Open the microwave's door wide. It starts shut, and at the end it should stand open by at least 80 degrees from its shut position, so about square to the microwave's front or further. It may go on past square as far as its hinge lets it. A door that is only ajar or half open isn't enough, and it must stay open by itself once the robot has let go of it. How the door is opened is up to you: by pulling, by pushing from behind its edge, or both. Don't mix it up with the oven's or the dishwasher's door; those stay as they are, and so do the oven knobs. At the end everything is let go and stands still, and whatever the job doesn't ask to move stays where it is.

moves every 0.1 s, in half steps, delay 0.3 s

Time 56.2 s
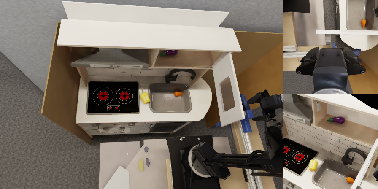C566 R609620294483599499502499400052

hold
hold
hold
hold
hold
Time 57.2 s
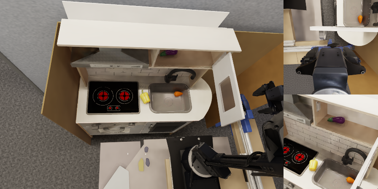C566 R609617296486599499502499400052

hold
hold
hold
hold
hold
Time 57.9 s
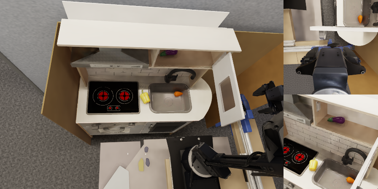C566 R609617296486599499502499400052

done
